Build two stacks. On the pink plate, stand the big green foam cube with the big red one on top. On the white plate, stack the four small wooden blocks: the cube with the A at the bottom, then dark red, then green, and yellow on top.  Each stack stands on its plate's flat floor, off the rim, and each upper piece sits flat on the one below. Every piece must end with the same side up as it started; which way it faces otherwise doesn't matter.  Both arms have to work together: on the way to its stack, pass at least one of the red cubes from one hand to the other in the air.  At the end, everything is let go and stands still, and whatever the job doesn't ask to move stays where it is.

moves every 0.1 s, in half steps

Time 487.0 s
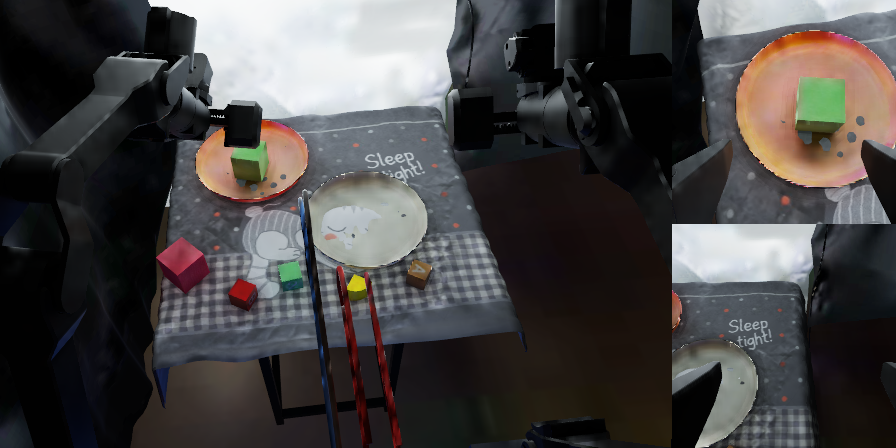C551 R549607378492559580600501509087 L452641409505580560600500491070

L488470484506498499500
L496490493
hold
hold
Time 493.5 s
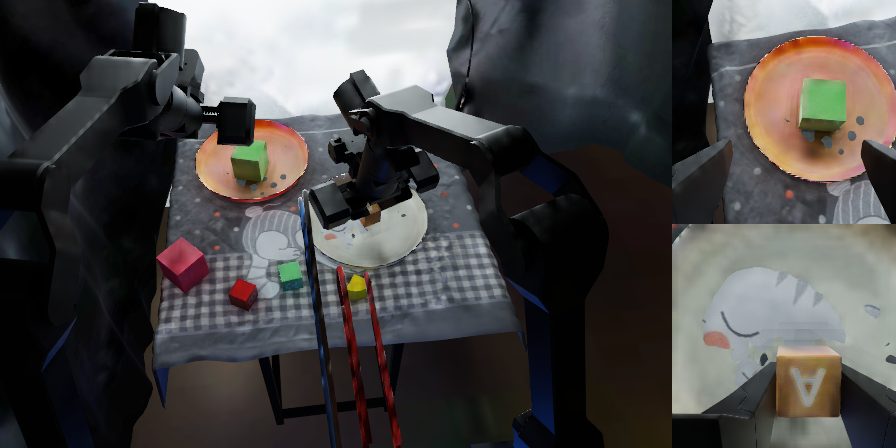C551 R510666387487596526590501543025 L451638408505579561600500492070

R495514507
R495518507
R495518507
R496518505
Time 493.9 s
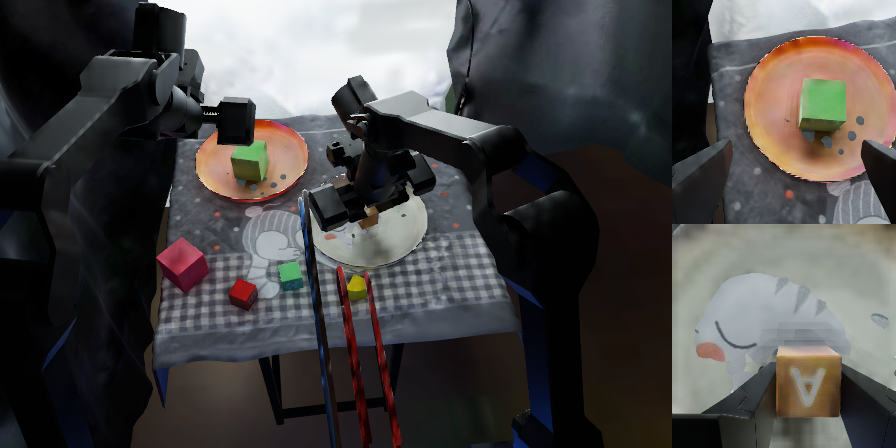C551 R509670389487596526590501543025 L451638408505579561600500492070

R498522504
R499518503
R500516500
R500510500
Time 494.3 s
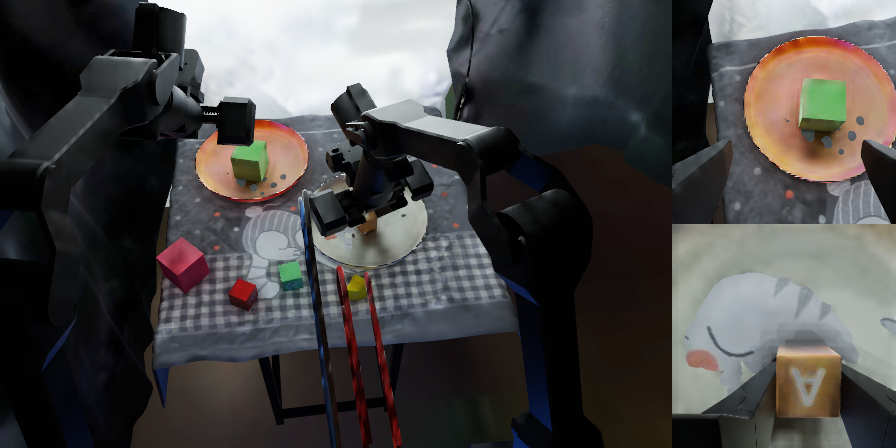C551 R509673389487596526590501543025 L451638408505579561600500492070

R497508499
R500502500500500500524
R499502498500500500524
R499502498500500500517
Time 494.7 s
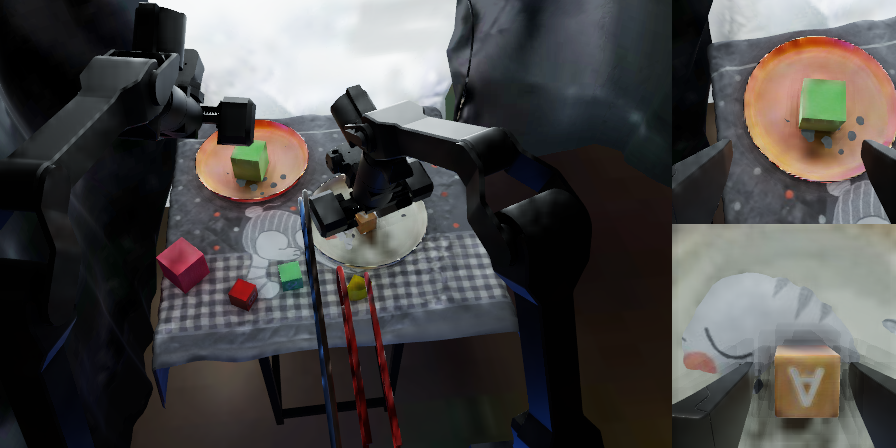C551 R509673389487596526590501543050 L451638408505579561600500492070

hold
R504476491
R507450484
R513440474513496506500
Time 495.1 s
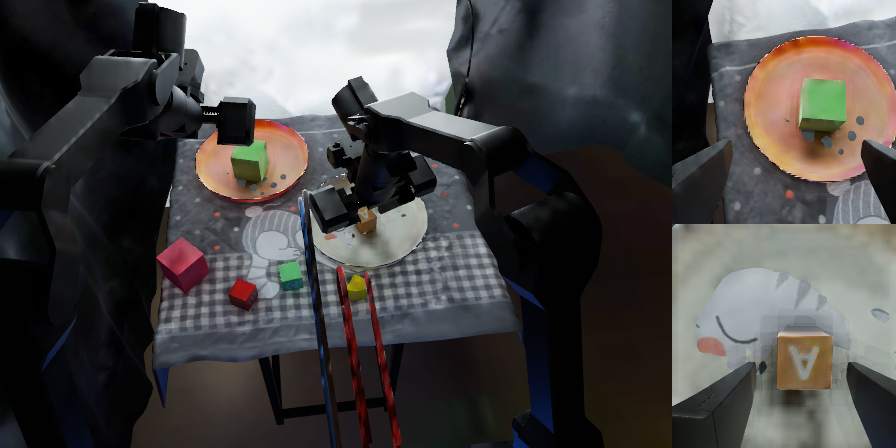C551 R510667387486595527590501543049 L451638408505579561600500492070

R517444465523490512500
R517462465526490513526
R514472469523492512526
R508488482514496508515
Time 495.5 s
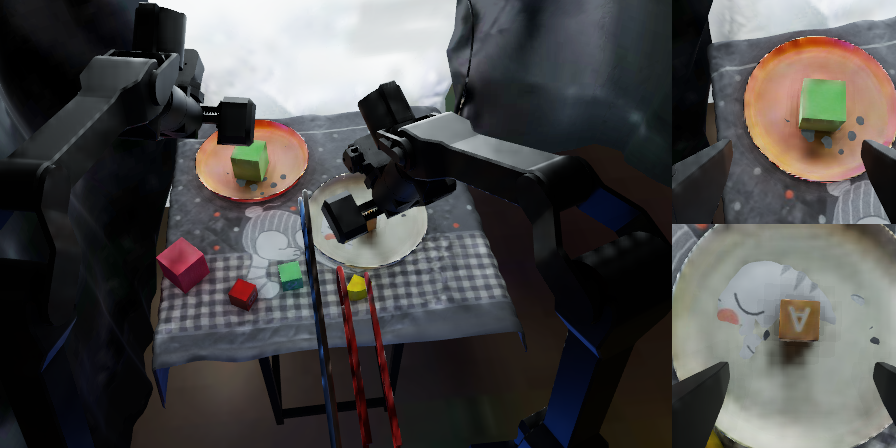C551 R513660382477588541588500548077 L451638408505579561600500492070

R500496493
hold
hold
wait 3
L498506497496496498500
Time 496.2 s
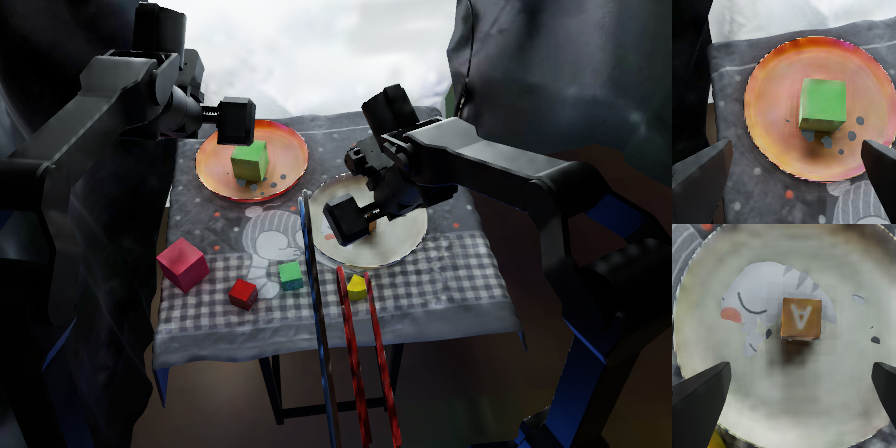C551 R513660381476588542587501548076 L451638408505579561600500492070

L494520485489488493500
L488534470479478487500
L482550453468466481500
L479556438462456478500
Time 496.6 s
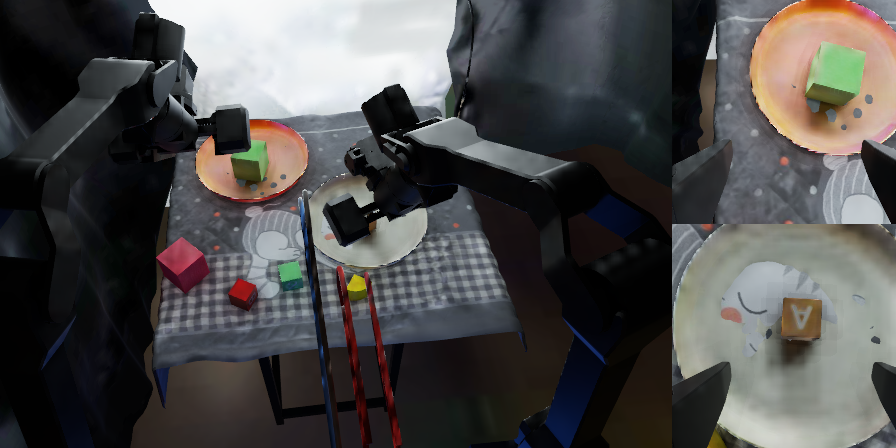C551 R513660381476588542587501548076 L448645401503587549599490511070

L477560428458448478500
L476556422455444482500
L476552417454442485500
L477542416458442487500
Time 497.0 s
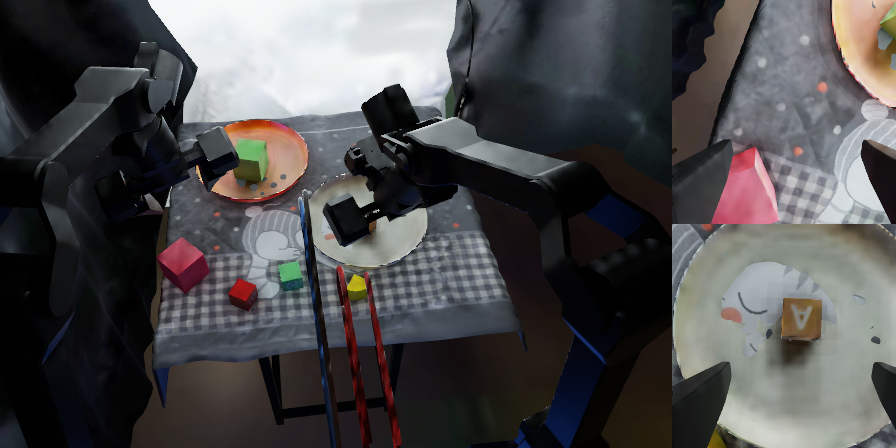C551 R513660381476588542587501548076 L443656385500598522585489552070

L480532421463444491500
L486524432467452494500
L489516449473464497500
L494508469484480500500
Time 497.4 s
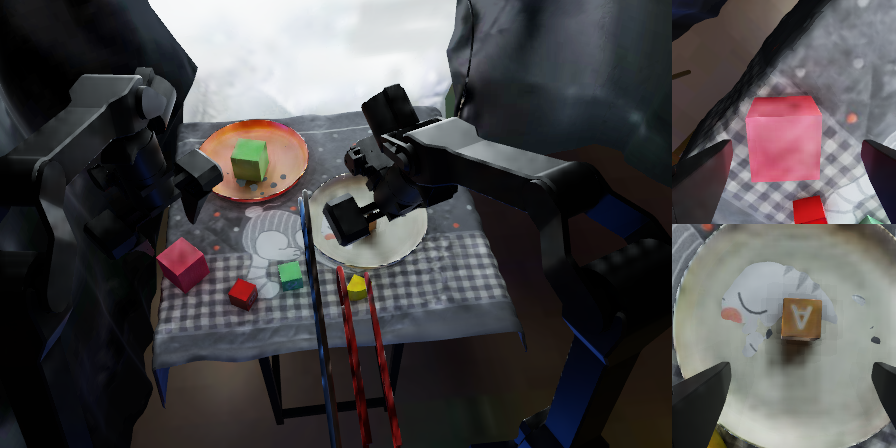C551 R513660381476588542587501548076 L440660372500600501565499576070

L498504488494492501500
hold
hold
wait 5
L503510498
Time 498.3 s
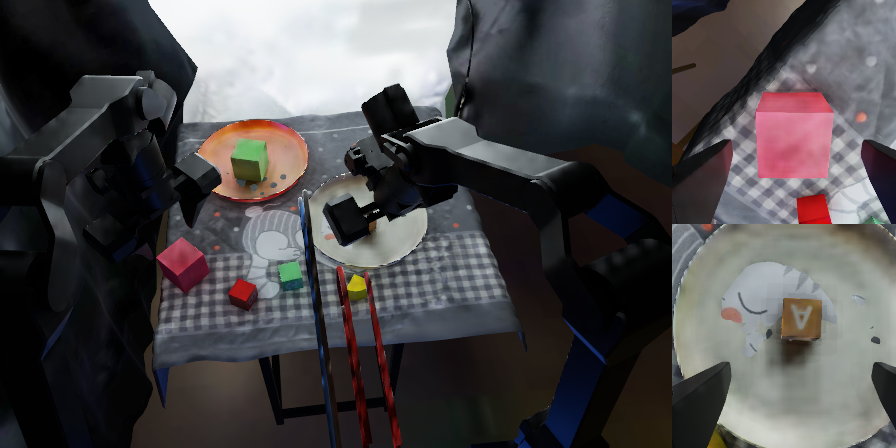C551 R513660381476588542587501548076 L440660371499600499563501577070

L503520498
L502526496
L501526497
L502526499
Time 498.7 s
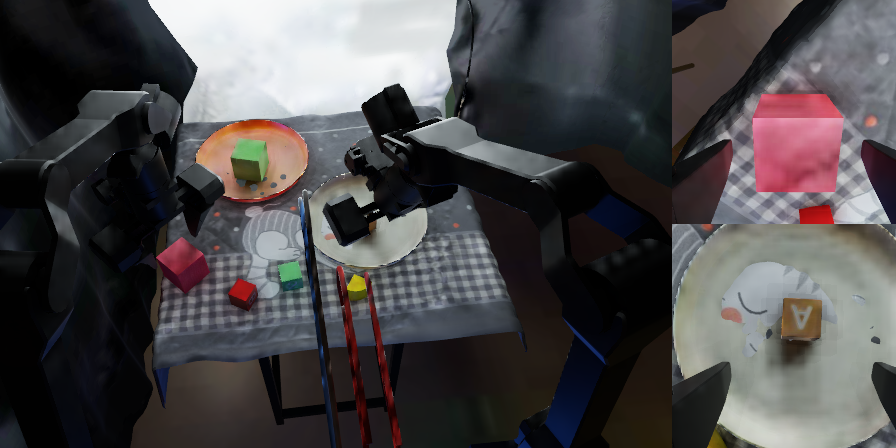C551 R513660381476588542587501548076 L440665371499600499564501577070

L500526500
L501524502500500500490
L500526500500500500490
L500518500500500500474
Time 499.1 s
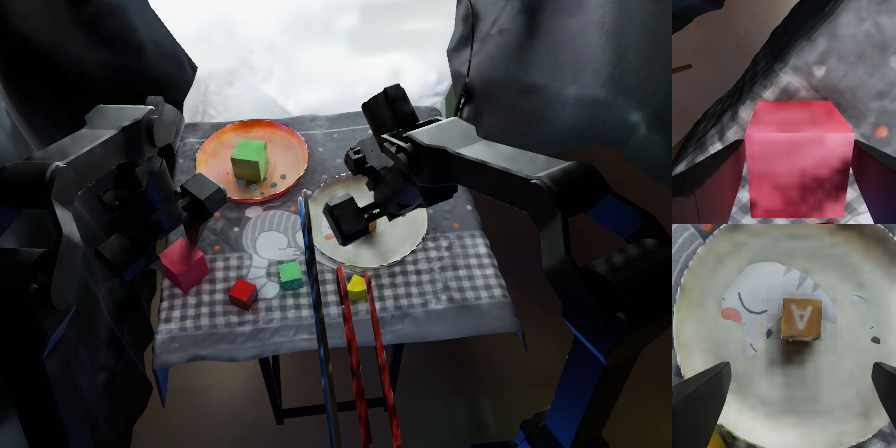C551 R513660381476588542587501548076 L440670371499600500564501577052

L500508500500500500480
L501502502500500500487
L500502500500500500493
L500484500499500498493
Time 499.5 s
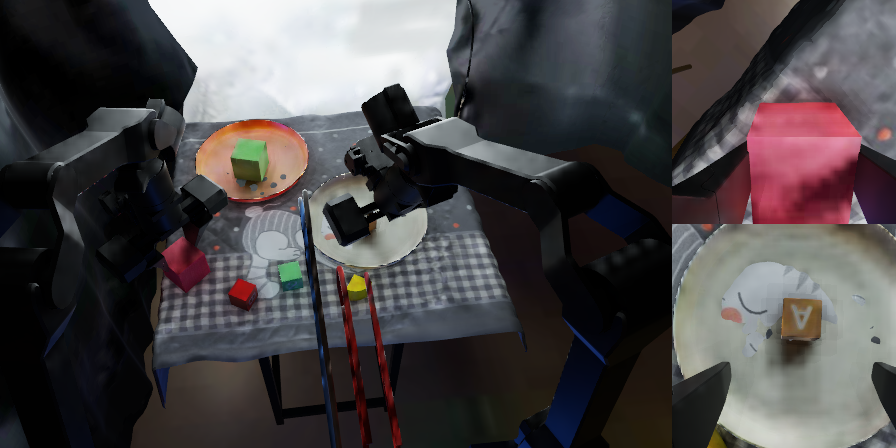C551 R513660381476588542587501548076 L440670371499600500564501577044

L501466497500500500493
L503440494502508499490
L503424489502514499490
L504428491500514500490
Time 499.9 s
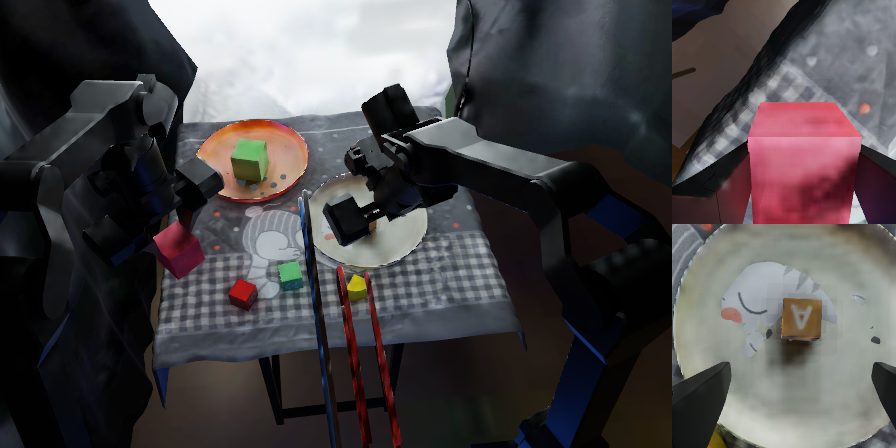C551 R513660381476588542587501548076 L440658370499600500568500573043

L504442491500510500490
L503470494
L502488499
hold
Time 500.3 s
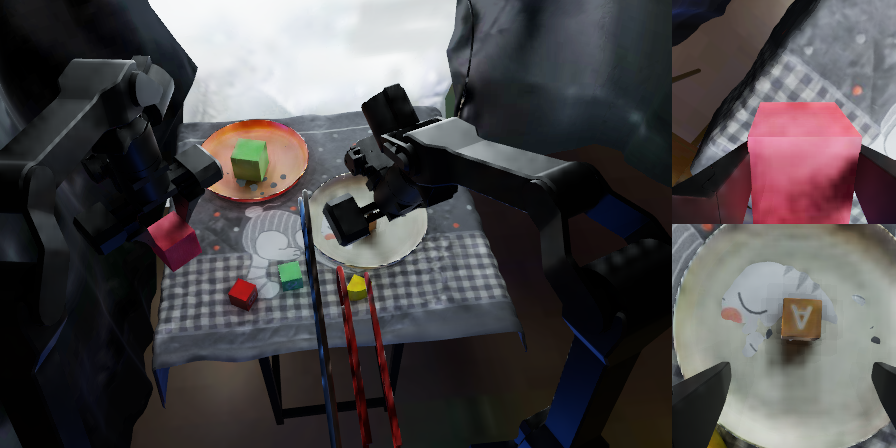C551 R513660381476588542587501548076 L441653369499600500570501571043

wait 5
R496500500502498499500
R478500501505496501500
R456502500513494502500
R433502499521490504500
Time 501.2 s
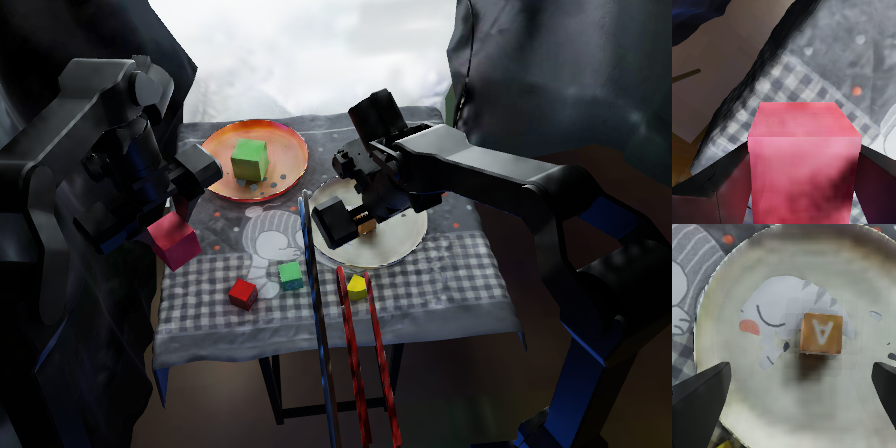C551 R507660381473585546585499552076 L441653369499600500570501571043

R414498494526488506500
R400494486529488511500
R388488474530486515500
R386482462532486519500
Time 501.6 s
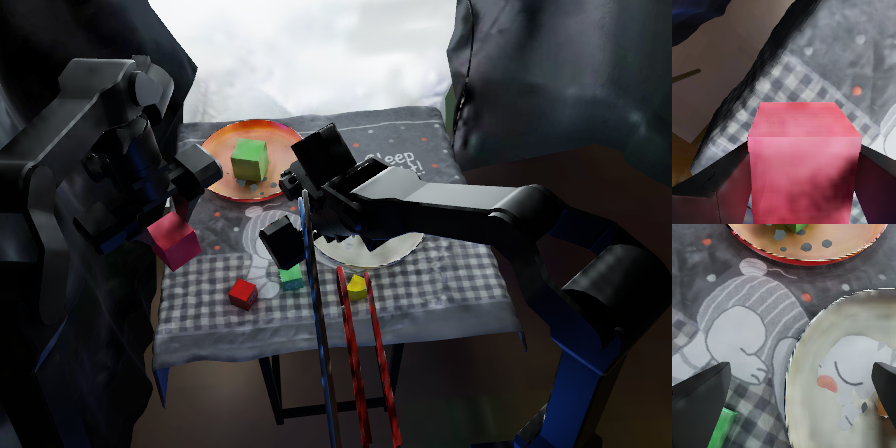C551 R486658378462571559580494559076 L441653369499600500570501571043

R388480449531486522500
R391474438528486525500
R400472430525486527500
R414472427520488528500
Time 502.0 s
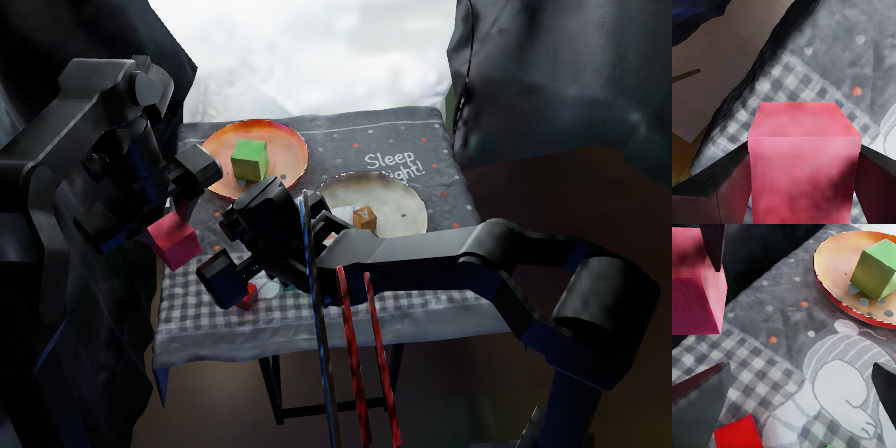C551 R464653366445551566575496566076 L441653369499600500570500571043

R431474431517490525500
R446476438513492523500
R465484451507494517500
R480490470503496510500
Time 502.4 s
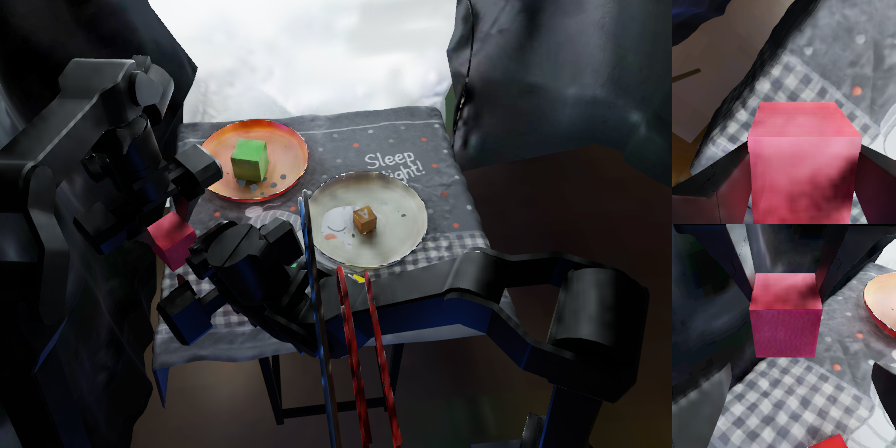C551 R453648355435537566572500570076 L441653369499600500570501571043

R493498488
hold
hold
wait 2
R483508514
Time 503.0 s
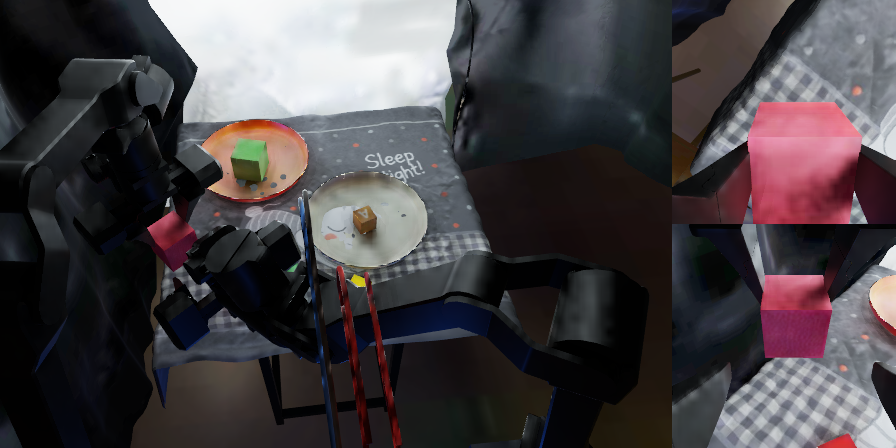C551 R453648355435536566571501570076 L441653369499600500570501571043

R448526550
R423548574
R435546563
R469526531
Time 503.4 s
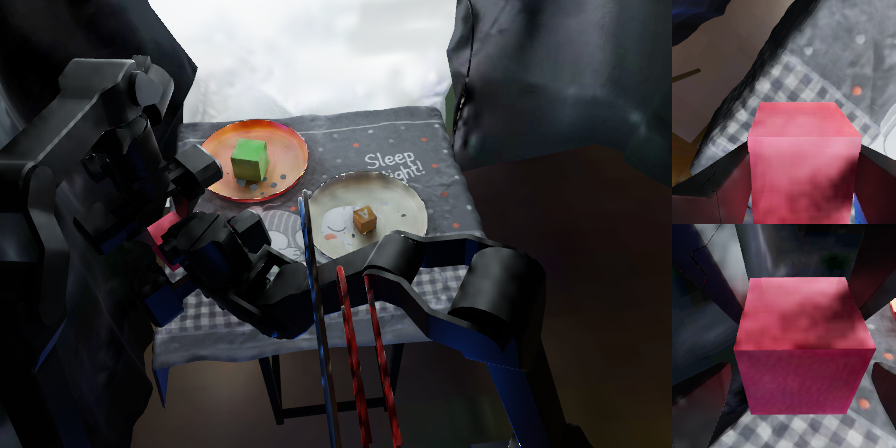C551 R442656366435537567572501570076 L441653369499600500570501571043

R492506507
hold
hold
hold
R500500500500500500460
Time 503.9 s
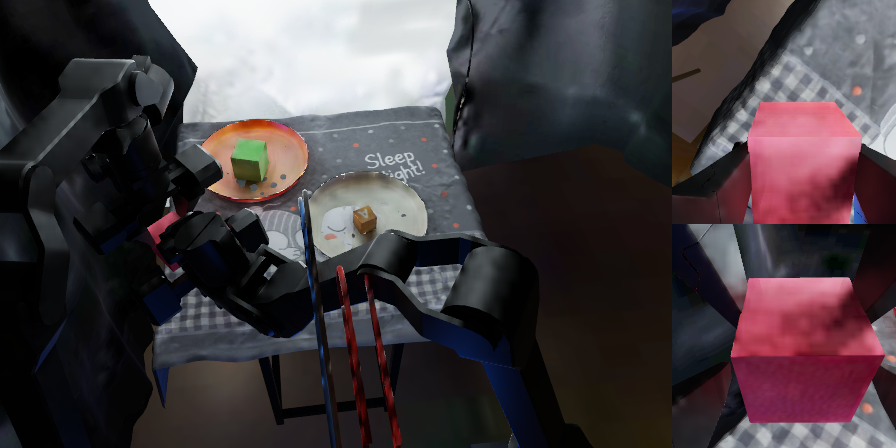C551 R441657367435536567572501570069 L441653369499600500570501571043

R500498500500500500460
R500498500500500500474
R500496500500500500492 L500500500500500500504
R501496502500500500493
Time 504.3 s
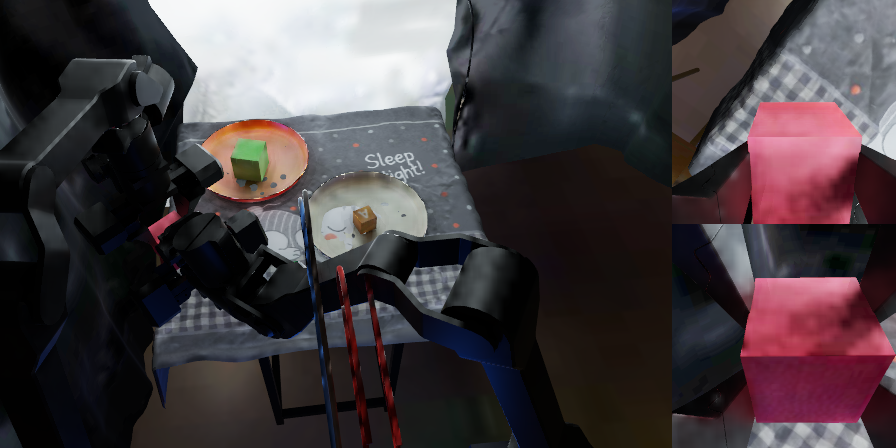C551 R441657366435537566571501570043 L441653369500600500570500571043

R500494500500500500492 L500500500500500500490
hold
R498496501 L500500500500500500504
R499496503
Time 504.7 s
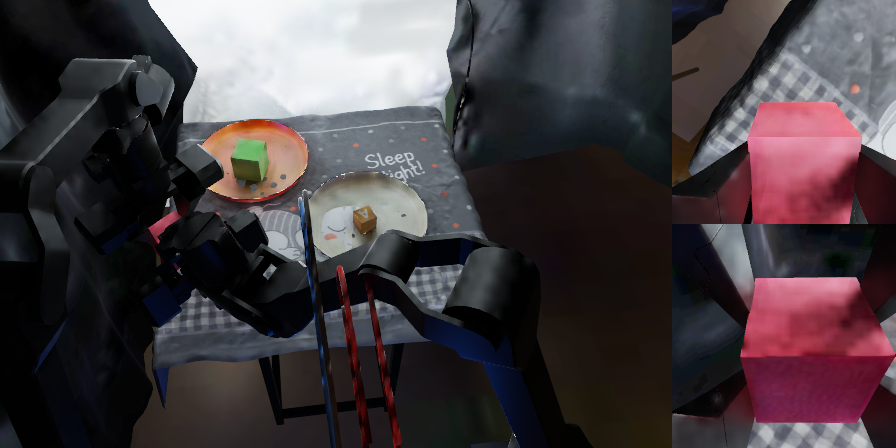C551 R441657366435537566571501570043 L441653369500600500570500571043

R498496501 L498500501500500500490
hold
L500500500500500500527
L499500498498500501527
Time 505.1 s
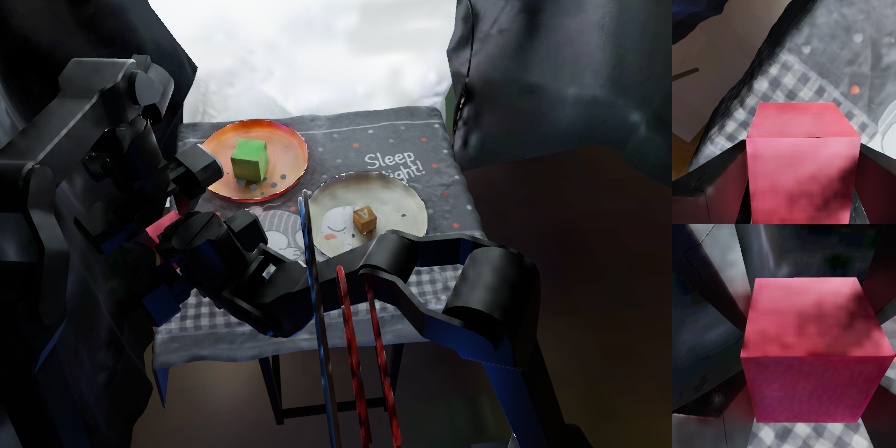C551 R441656366435537566571501570043 L441653369500600500570500571060

L497500499498500501520
hold
L503480501
L502462499
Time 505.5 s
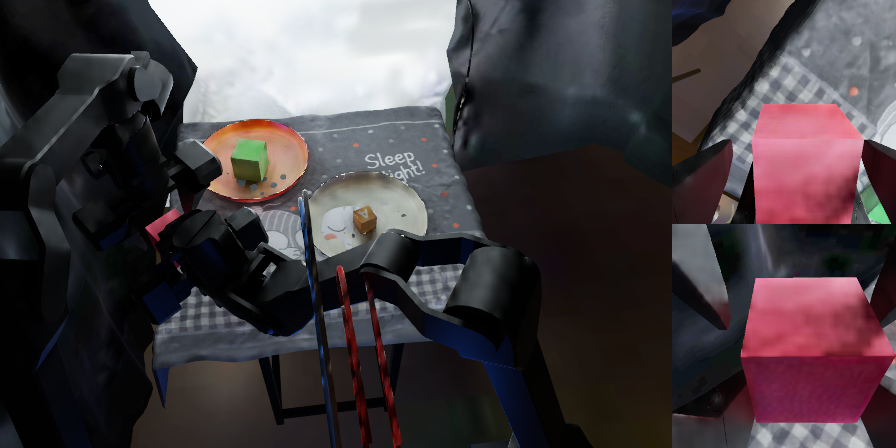C551 R441656367435537566572501570043 L441650369499600500570501571069

L477442497506506503500
L455434494508512507500
L433434495510518510500
L424442493513520511500
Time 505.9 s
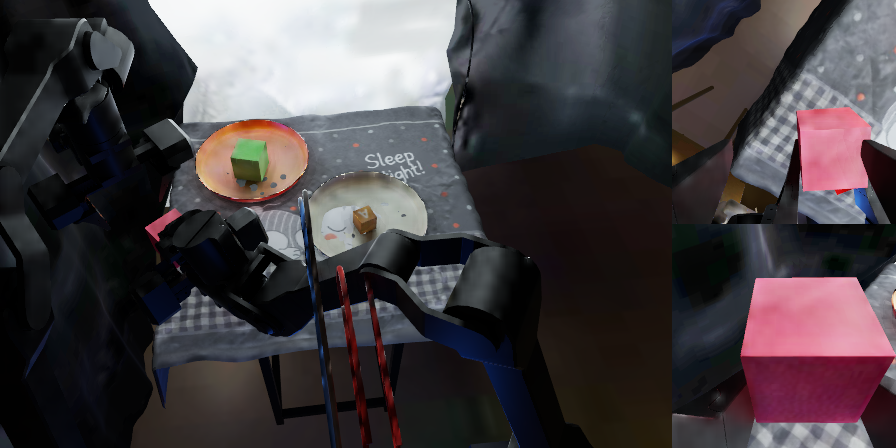C551 R441656366435537566572501570043 L431638368495600505576501565069

L434454494512516509484
L447462496509514508484
L474480499505508504494
L492494498503502501507
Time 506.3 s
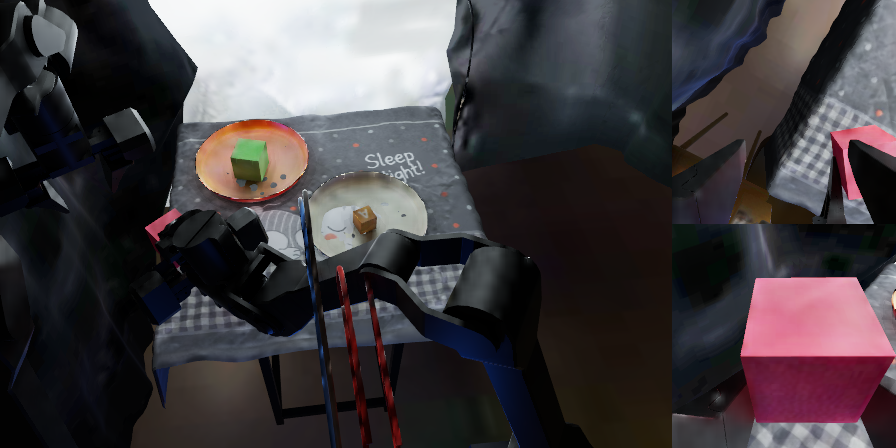C551 R441656366435537566572501570043 L422632367491599511581501558054

hold
hold
hold
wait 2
R502500524
